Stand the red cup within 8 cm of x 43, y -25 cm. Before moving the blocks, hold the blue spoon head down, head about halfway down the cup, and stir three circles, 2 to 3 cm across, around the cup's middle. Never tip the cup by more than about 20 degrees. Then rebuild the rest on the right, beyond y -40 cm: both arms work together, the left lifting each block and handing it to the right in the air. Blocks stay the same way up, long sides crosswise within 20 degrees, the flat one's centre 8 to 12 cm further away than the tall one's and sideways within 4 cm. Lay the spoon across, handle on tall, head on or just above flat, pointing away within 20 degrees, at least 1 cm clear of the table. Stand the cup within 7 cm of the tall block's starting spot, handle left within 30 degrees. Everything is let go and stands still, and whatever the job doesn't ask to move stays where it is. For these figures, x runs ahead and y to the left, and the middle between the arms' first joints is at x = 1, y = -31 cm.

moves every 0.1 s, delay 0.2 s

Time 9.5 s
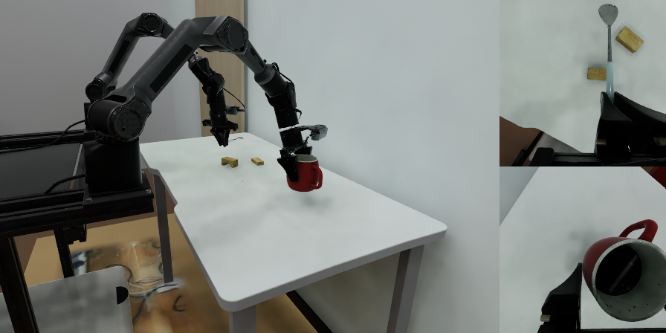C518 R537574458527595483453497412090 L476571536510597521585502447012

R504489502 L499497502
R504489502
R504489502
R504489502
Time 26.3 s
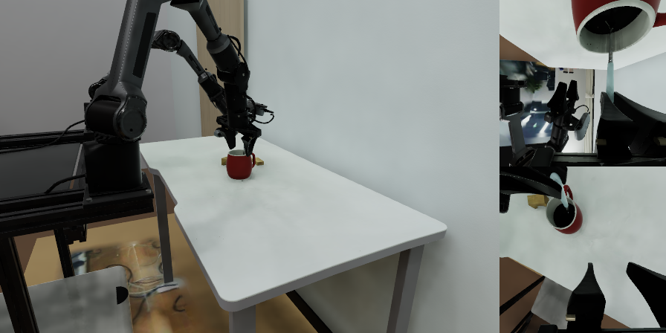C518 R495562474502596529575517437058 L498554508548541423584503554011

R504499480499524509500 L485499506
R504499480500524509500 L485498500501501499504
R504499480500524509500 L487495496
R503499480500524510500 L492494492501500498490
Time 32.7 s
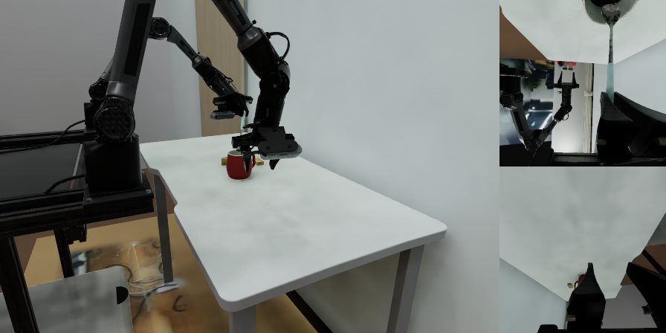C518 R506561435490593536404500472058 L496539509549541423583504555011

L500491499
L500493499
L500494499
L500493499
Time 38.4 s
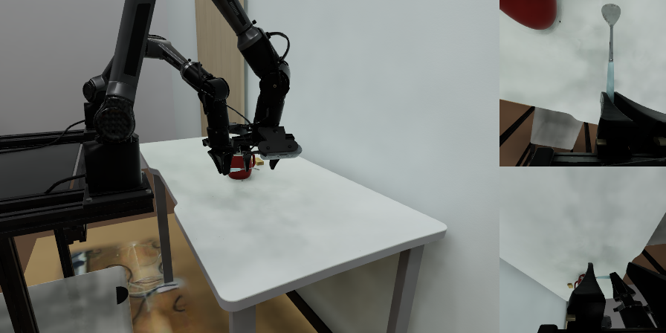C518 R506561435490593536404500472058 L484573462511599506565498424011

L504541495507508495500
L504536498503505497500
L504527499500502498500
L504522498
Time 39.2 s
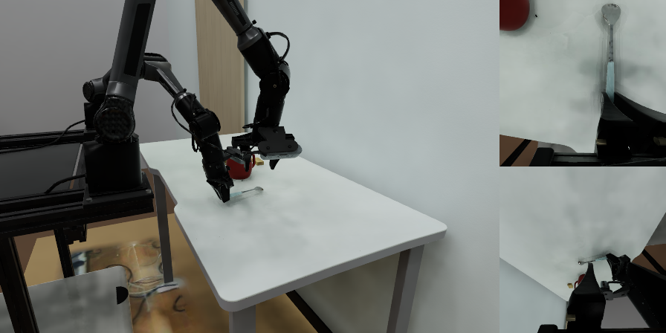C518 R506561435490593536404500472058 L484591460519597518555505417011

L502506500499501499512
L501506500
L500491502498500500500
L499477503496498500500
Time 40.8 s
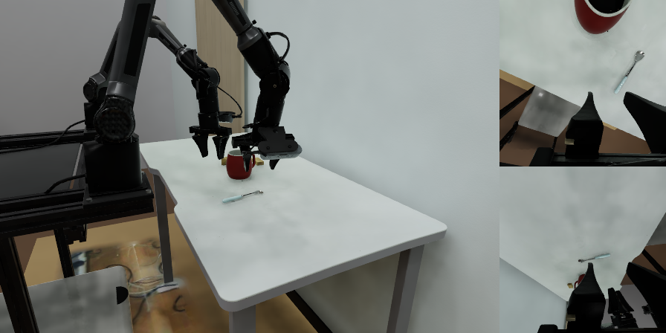C518 R506561435490593536404500472058 L473565482505600497586495450054

L491496525494486501500
L492497527494484501500
L492498531494482501500
L492499535493478501500
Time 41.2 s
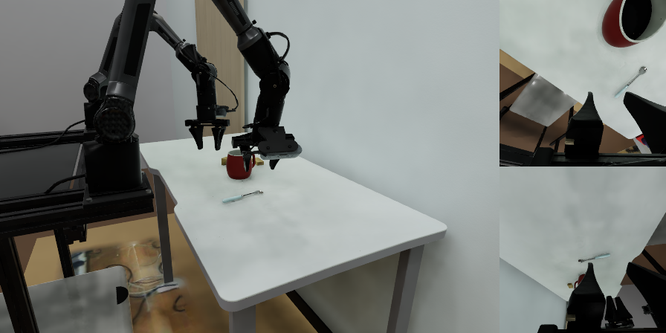C518 R506561435490593536404500472058 L469562491503600491594494466054

L494501538492476501500
L497504538493475500500
L499506537493475500500
L502509537494475500500
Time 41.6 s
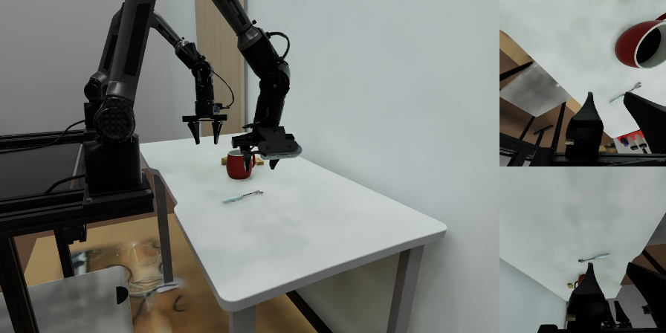C518 R506561435490593536404500472058 L466561502503599485599495489054

L503511537494475500500
L505514538494475500500
L507517538494475501500
L507521539494475501500
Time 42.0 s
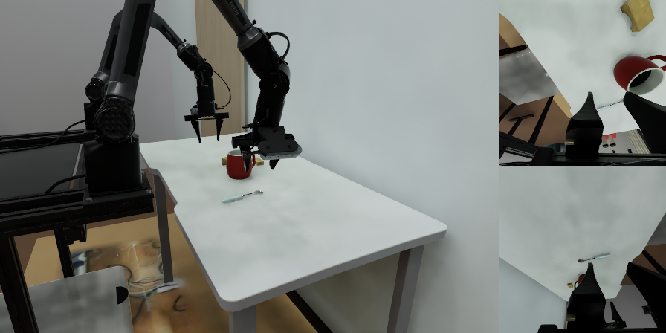C518 R506561435490593536404500472058 L466562513508598479599496517054

L507523539495475501500
L510523540495475500500
L511522542496475499500
L512521541496476499500
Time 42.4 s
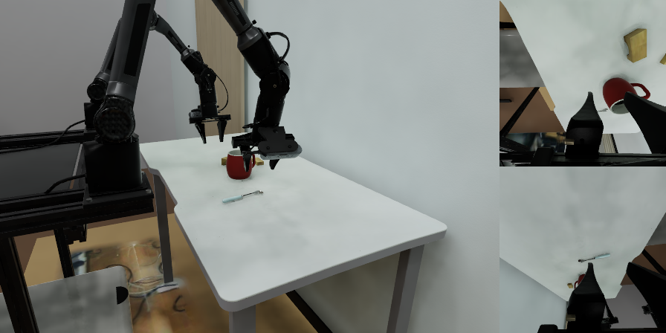C518 R506561435490593536404500472058 L468566524512596475590500543054

L511520538497478499500
L509518532498482499500
L507516527499485499500
L505514523499487499500
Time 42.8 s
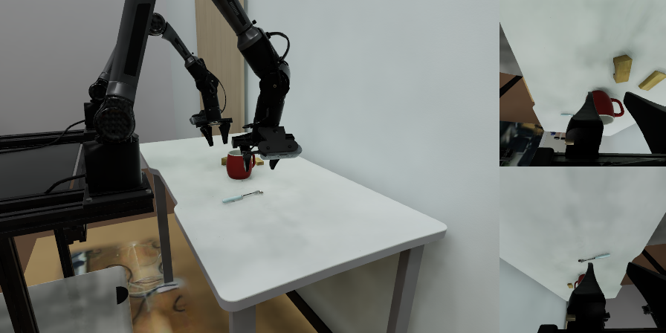C518 R506561435490593536404500472058 L471571536519595474577502564054

L504513520499488499500
L503512518500490499500
L503511516500492499500
L502510514500494500500
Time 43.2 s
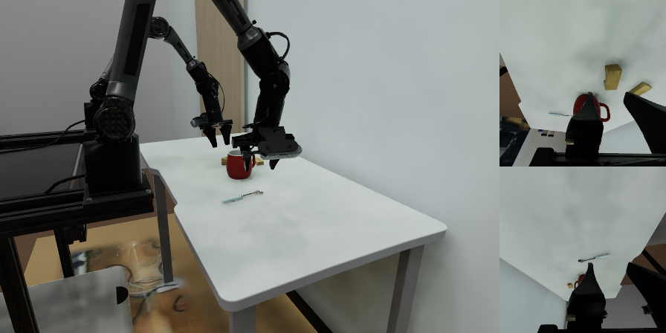C518 R506561435490593536404500472058 L473573541523594474569503573054

L502510513501494500500
L501510513501494500500
L501511514500493500500
L500510513500493500500
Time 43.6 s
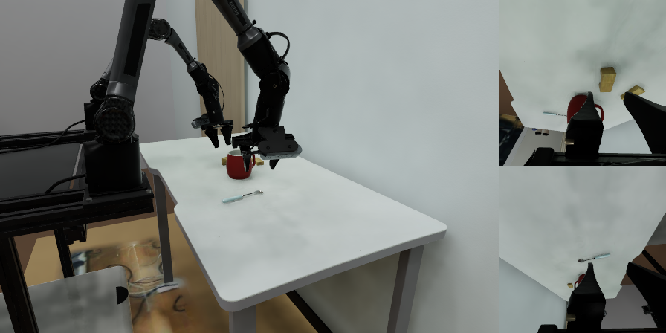C518 R506561435490593536404500472058 L474574544525594475565503576054

L500509511501495500500
L500508508501496500500
L499508507501497500500
L499508507501497500500
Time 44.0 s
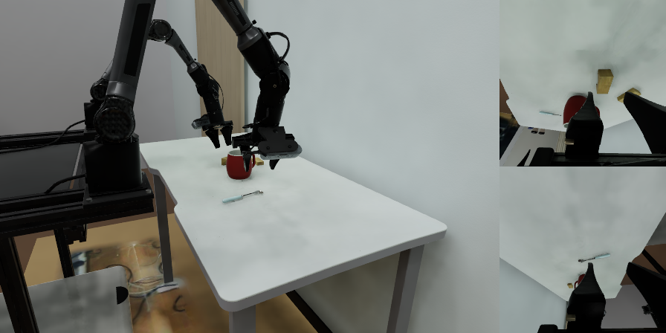C518 R506561435490593536404500472058 L474575545526593475562504578054

L499508507
L499508507
L499508507
L499507505
L499505504
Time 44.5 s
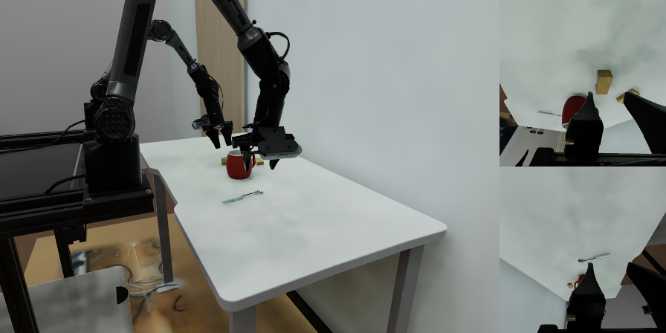C518 R506561435490593536404500472058 L474576546526593475561504579054

L499505504
L499505504
L499505504
L499505504
L499505504
L499505504
L499503503
L499502502
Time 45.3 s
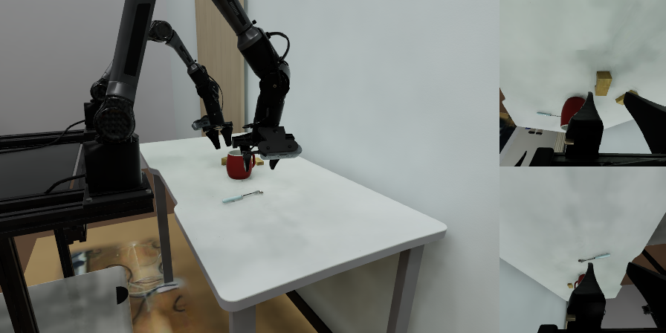C518 R506561435490593536404500472058 L474576547526593476561503580054

hold
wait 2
L501510499
L502519499500499500500
L504525498
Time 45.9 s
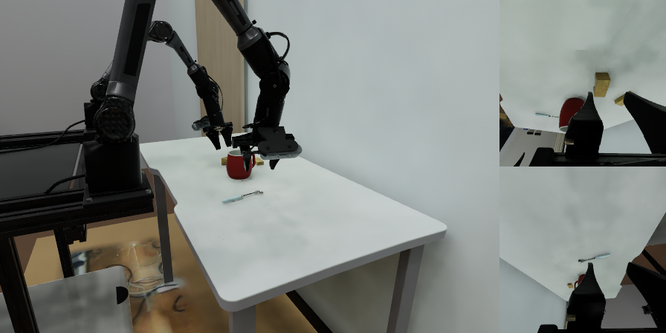C518 R506561435490593536404500472058 L474577547527594477560503580054

L507526498501498500500
L508523497
L509519495
L507514494
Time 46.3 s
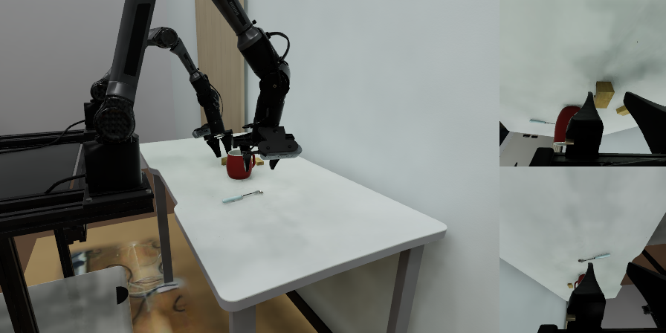C518 R506561435490593536404500472058 L475585548526594477558503581054

L506509495
L504505496500501499460
L504501496500501499460
L503500496500501499473
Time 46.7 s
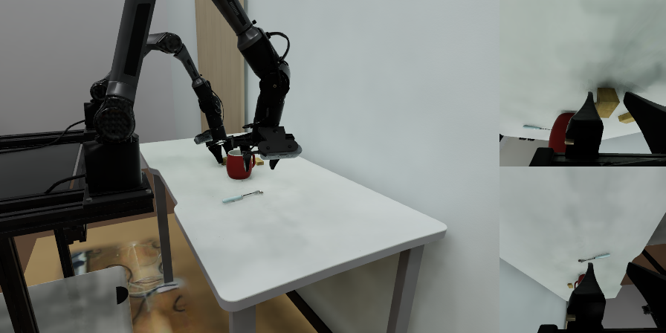C518 R506561435490593536404500472058 L476590547526594478557503582047

L503499496500501500485
L502499497500501500485
L502499497500501500485
L500486495500503500490
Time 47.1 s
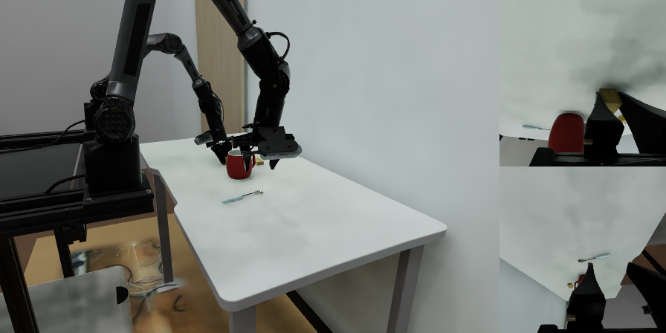C518 R506561435490593536404500472058 L476591547527594478557503582029

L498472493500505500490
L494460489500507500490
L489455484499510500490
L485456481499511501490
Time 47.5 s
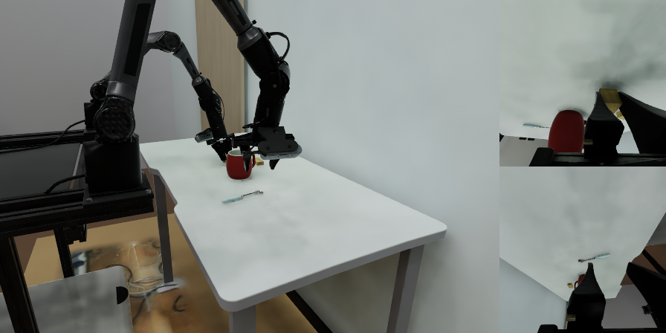C518 R506561435490593536404500472058 L477587547528594479558501581029

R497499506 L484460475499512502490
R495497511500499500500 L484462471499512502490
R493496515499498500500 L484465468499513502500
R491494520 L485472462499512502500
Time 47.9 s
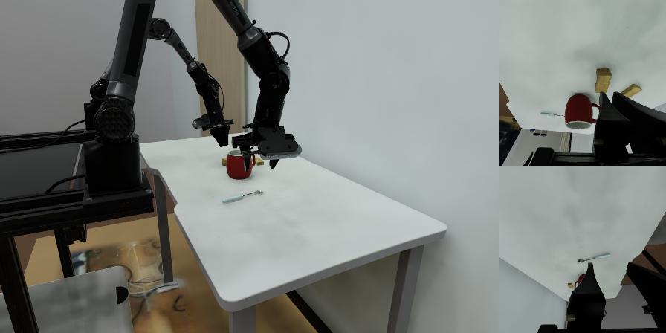C518 R506561436490593536404500473058 L474573543527593476566500575015

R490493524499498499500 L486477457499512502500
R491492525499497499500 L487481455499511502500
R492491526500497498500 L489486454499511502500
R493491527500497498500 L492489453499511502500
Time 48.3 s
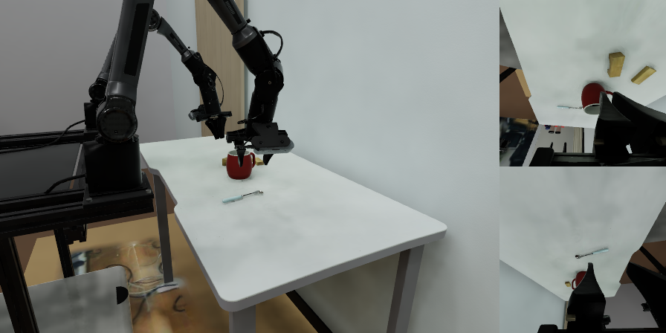C518 R501559442488593535404498472058 L472564532523593473575500566014

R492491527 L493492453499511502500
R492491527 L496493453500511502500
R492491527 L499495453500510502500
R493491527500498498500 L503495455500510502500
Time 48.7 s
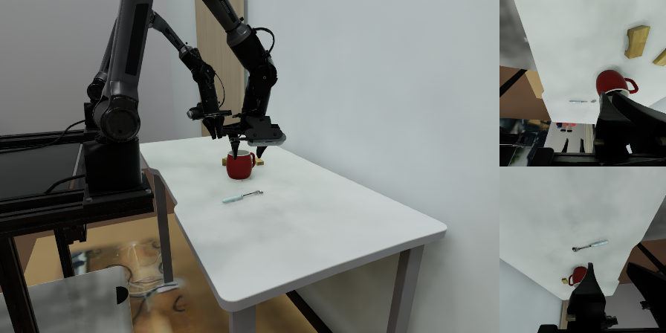C518 R497557450487593535405498470058 L471561518520593470582501557014

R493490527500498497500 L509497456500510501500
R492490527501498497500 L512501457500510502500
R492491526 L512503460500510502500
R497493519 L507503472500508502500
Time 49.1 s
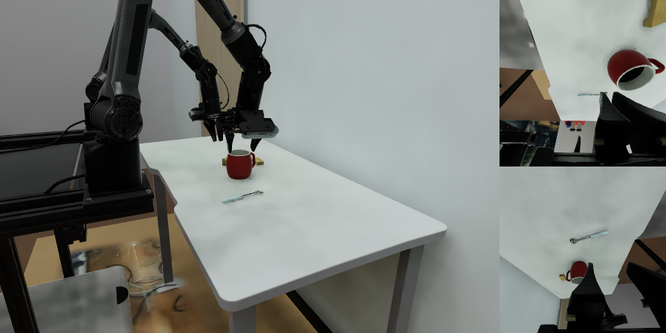C518 R493555458487593534405498468058 L475560504517593469588500548014

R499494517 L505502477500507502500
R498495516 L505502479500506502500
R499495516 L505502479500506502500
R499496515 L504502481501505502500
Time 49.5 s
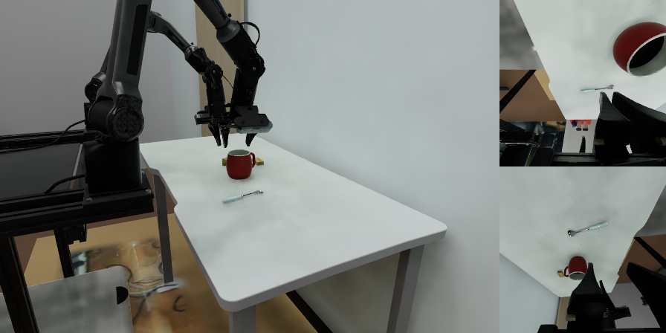C518 R490553463487593535405499468058 L479561495514593467591501541014

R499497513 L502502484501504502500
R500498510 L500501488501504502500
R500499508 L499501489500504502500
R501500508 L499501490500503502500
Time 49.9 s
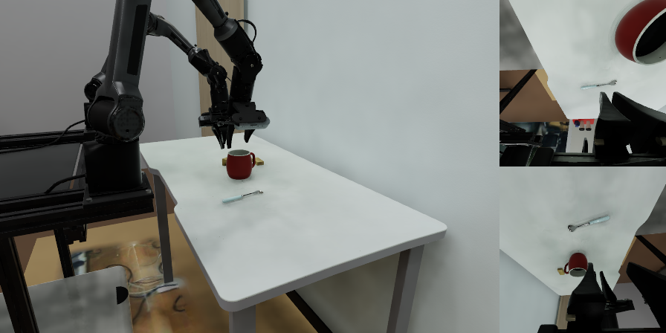C518 R489552467488593535405500468058 L482562490513593467593501538014

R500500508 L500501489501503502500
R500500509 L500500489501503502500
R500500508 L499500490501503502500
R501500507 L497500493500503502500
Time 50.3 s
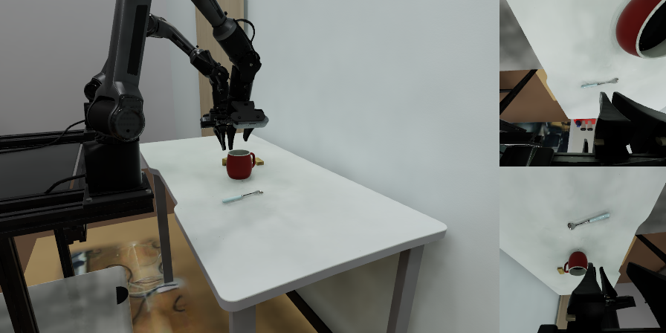C518 R488551469488593535405500468058 L483562487512593466593501536014

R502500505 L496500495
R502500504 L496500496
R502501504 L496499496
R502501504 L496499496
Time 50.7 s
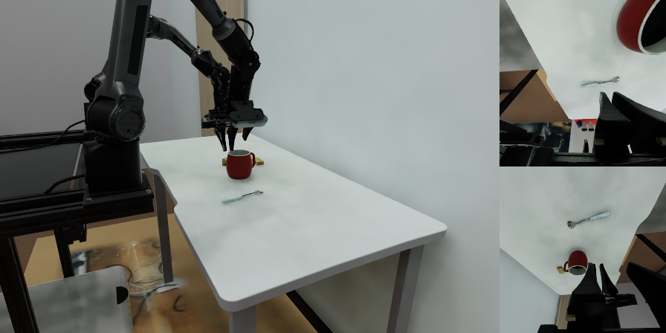C518 R488551469488593535405500468058 L484563486511593466594501535014

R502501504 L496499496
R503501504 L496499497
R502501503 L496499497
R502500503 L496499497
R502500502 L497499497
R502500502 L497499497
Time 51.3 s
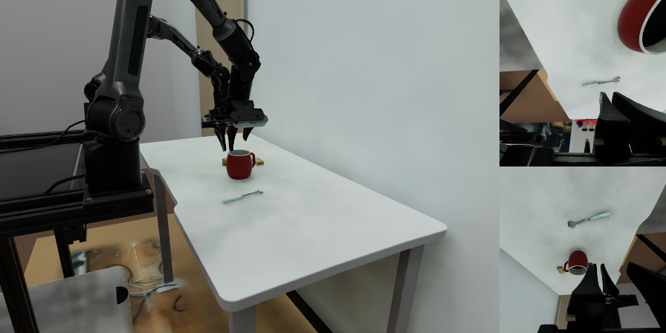C518 R488551470488593535405500468058 L483563486510594466594502534014

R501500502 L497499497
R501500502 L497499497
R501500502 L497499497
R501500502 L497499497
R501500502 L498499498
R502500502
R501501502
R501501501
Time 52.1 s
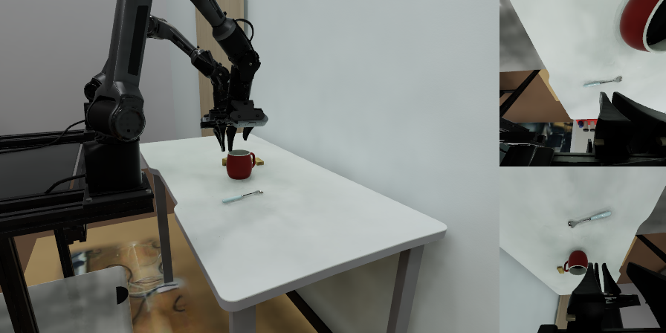C518 R488551470488593535405500467058 L483563485509594466594503534014

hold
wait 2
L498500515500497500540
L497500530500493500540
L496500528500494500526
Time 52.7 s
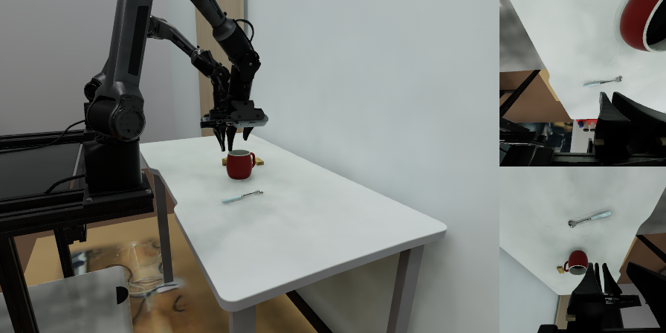C518 R488551470488593535406500467058 L483562485509594466594503533021

L498499535500491499507
L498498538499489498500
L497498543499488498500
L499498535499490498500
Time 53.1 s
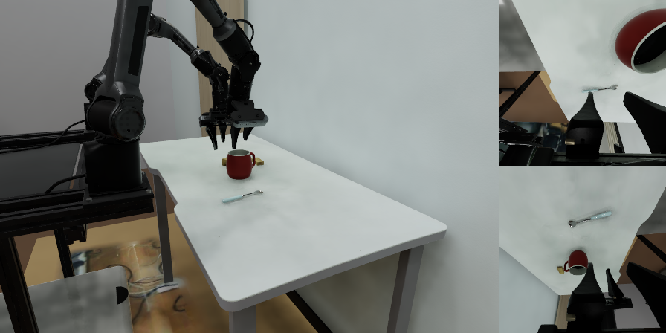C518 R488551470488593535406500467058 L480563494509594467592505539053

L499498536499489498500
L498498539499488497500
L497498544500487497500
L498498536500490497500
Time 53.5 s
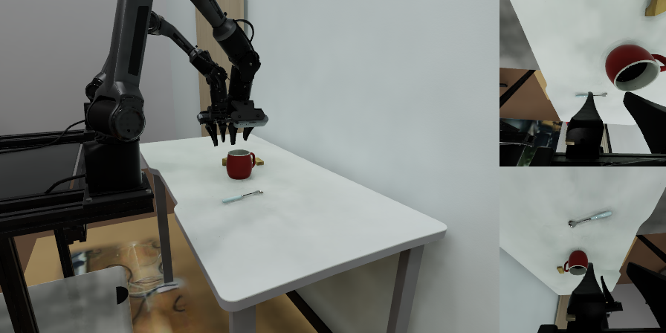C518 R488551470488593535406500467058 L479563506513594467588505548053

L498499536500489497500
L497501539500488497500
L496502543501487497500
L498501536501489497500
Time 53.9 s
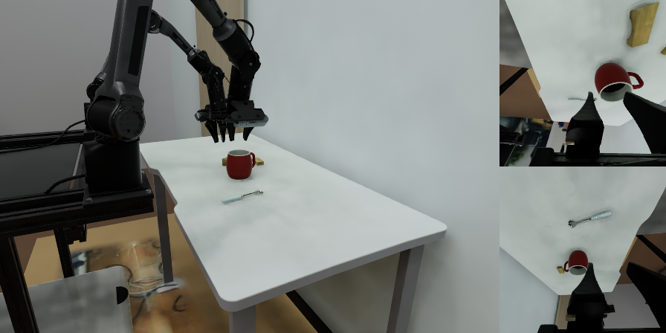C518 R488551470488593535406500467058 L478563517518593469582503557053

L498506534501490498500
L497512536501489499500
L495517539500488499500
L495517533500490500500
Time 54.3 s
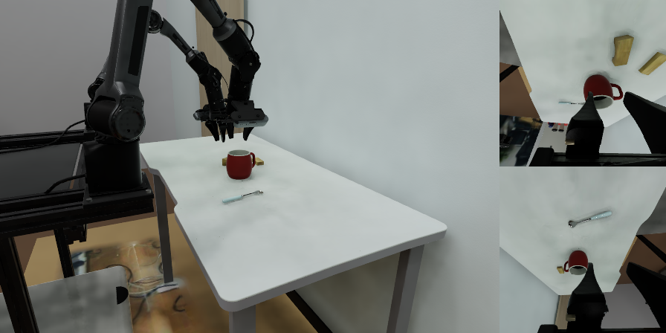C518 R488551470488593535406500467058 L477564529523593471576501565053

L494520527500492501500
L495520523500493502500
L496519520500493501500
L498516519501493500500
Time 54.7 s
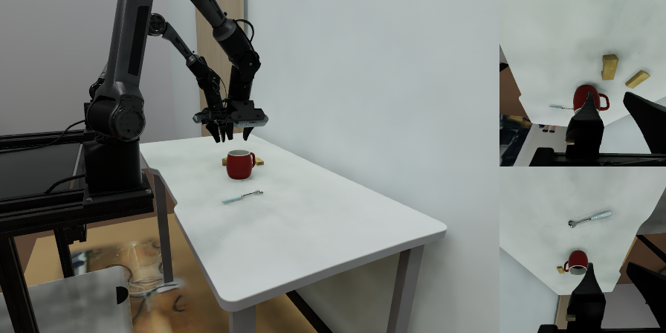C518 R488551470488593535406500467058 L476568538525593473570502572053

L500513518501494500500
L500510515501495500500
L500508513501496500500
L501508512501496499500
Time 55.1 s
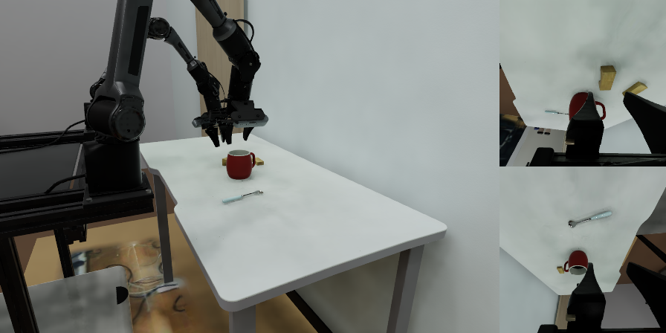C518 R488551470488593535406500467058 L474573542524594474567503575053

L501508512501496499500
L501508513501496499500
L501508513501496499500
L501506511501496499500
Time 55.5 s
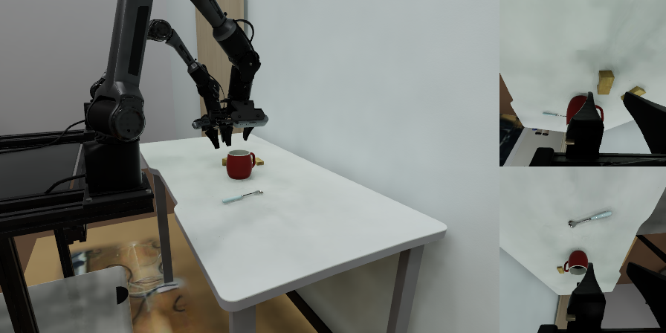C518 R488551470488593535406500467058 L474575544524594475565504576053

L501504509501497499500
L501502507501497499500
L501502506501497499500
L501502506501497499500
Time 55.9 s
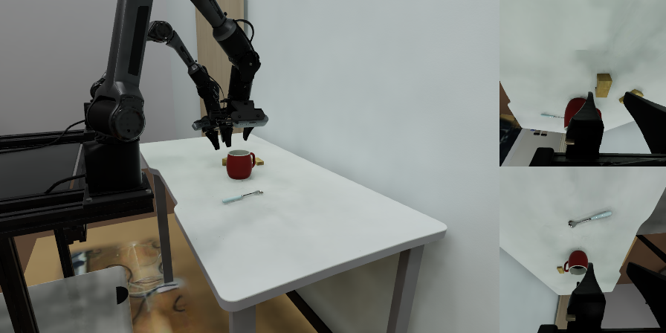C518 R488551470488593535406500467058 L474577546525594475565503576053

L501502506501497500500
L501502506
L501502506
L501502506
L500503506
L500503506
L500503505
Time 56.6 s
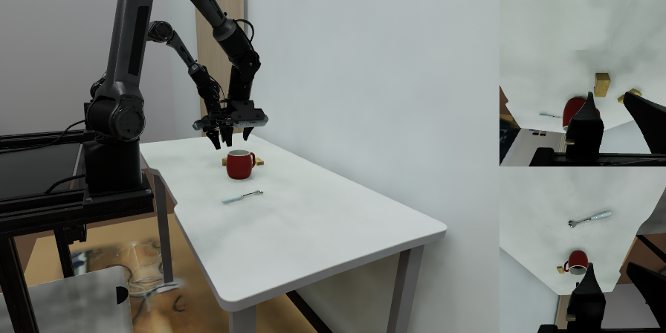C518 R488551470488593535406500467058 L475576546525594475564503577053

L500502505
L500502506
L500502506
L500502506
L500502505
L500502505
L500502505
L499502504
L499502504
L499502504
L499502504
L499502504
L499502504
L499502502
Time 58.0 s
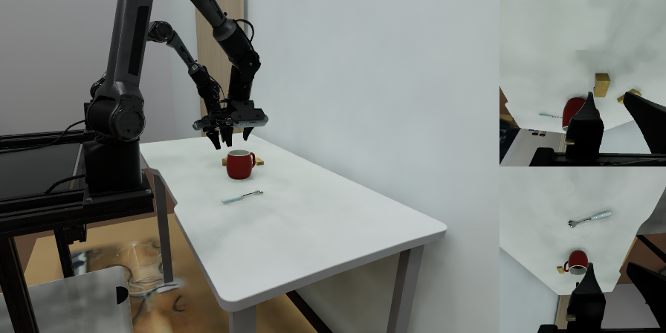C518 R488551470488593535406500467058 L475577546525594476564503577053

hold
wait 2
L501510498
L504519496499499500500
L507525494
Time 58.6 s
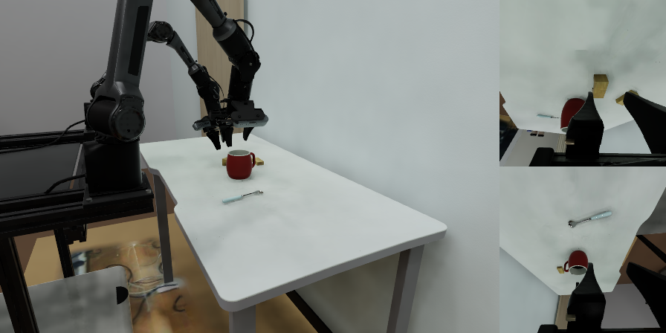C518 R488551470488593535406500467058 L475577547526594477563502578053

L510526494
L511523493
L511520492
L509514493
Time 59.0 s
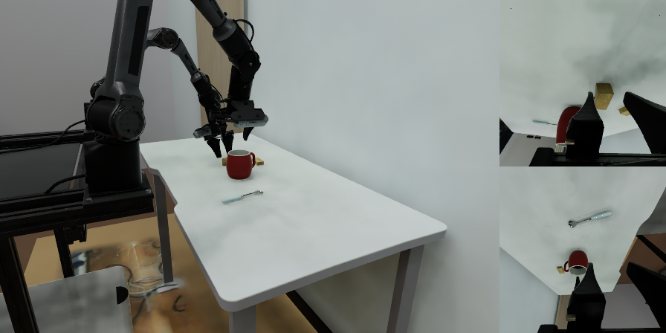C518 R488551470488593535406500467058 L475586546525594476561504579053

L508509495
L507503496501500498460
L506500497501500498460
L505499497500500499474
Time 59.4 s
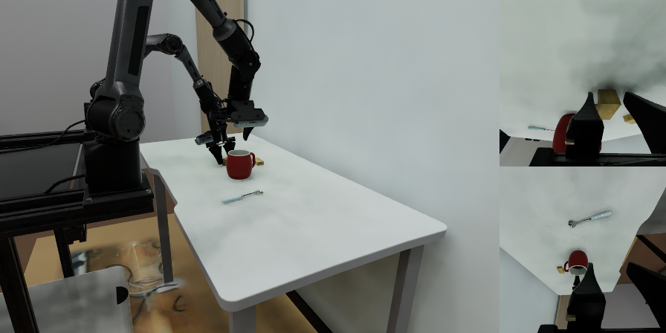C518 R488551470488593535406500467058 L476591545525594476561504579047

L503499497500501499485
L503499496500501499485
L503499497500501499485
L501485495500502499490
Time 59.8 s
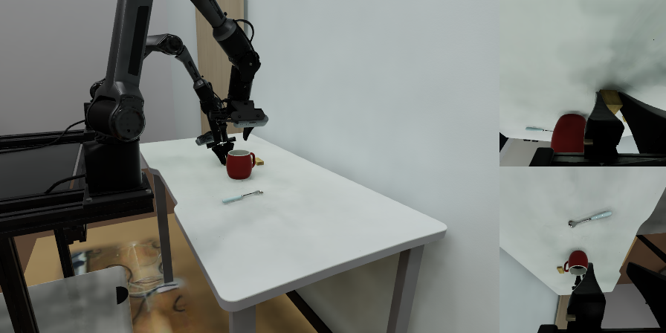C518 R488551470488593535406500467058 L477591545526594477561503580029

L499471492499504499490
L495460489500506499490
L490455485499509500490
L487456482499510501490
L486458477498511501490
L486460472498512501490
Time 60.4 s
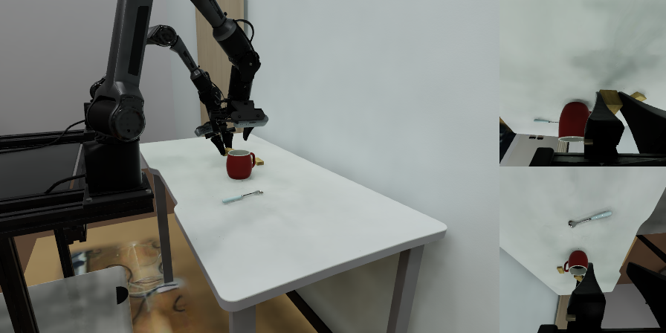C518 R488551470488593535406500467058 L476580544526594477565500576029

L486462470498512501490
L487469464499511501490
L487474459499511501490
L488479456499510501490
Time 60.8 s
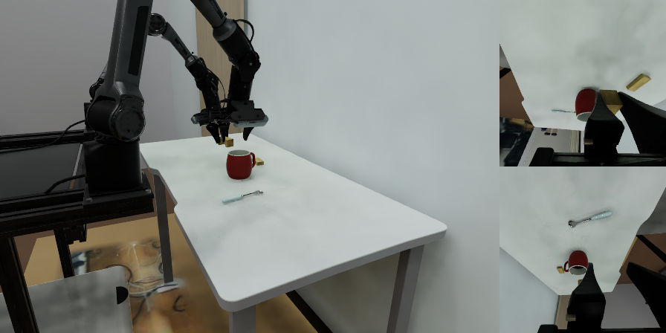C518 R488551470488593535406500467058 L473568538524594474573500568029

L490483454499510502490
L492487453499510502490
L494490453499510501490
L497492453499510501490
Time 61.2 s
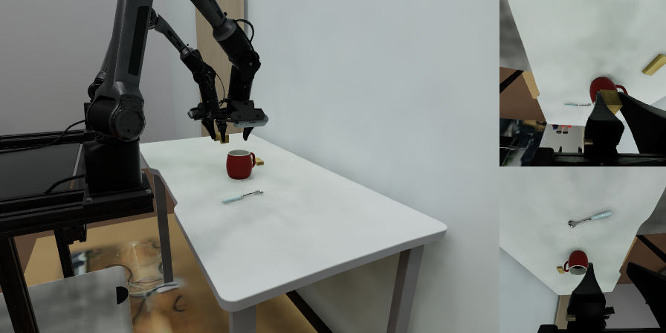C518 R488551470488593535406500467058 L471562525521594472580500560029

L501494453499510501490
L504494455499510501490
R500500500501500500500 L511496456499510500490
L514500457499510501490
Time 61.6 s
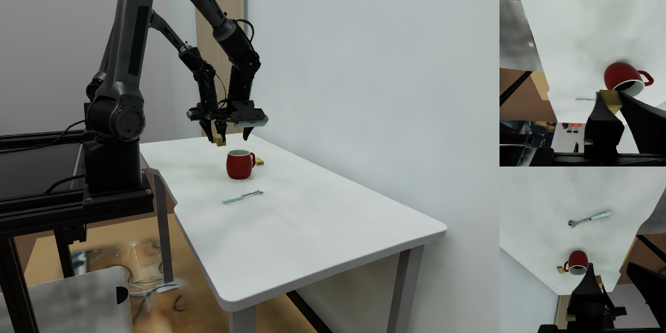C518 R488551470488593535406500467058 L472560511517594470586501552029

L514502459499509501490
L508501471499507502490
L506501476500506502490
L506501478500506501490
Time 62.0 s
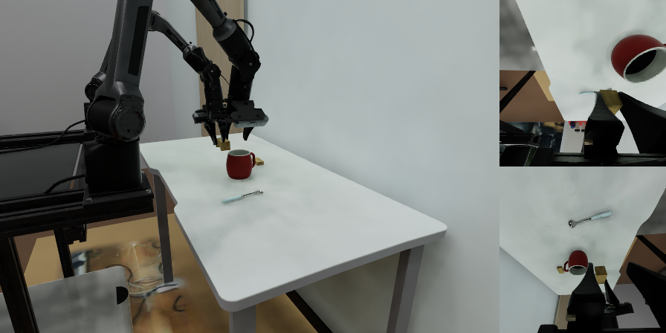C518 R488551470488593535406501467058 L477561498515594468590500543029

L507500478500506501490
L506500480499505501490
L504499482499504501490
L502499486499503502490
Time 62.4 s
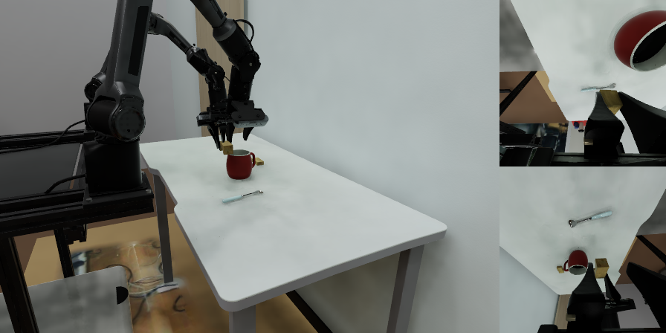C518 R488551470488593535406501466058 L480562492513594468592500539029

L501499488500503502490
R500499500500501501500 L501499488500503501490
L501499488500504501490
L501499487499504501490
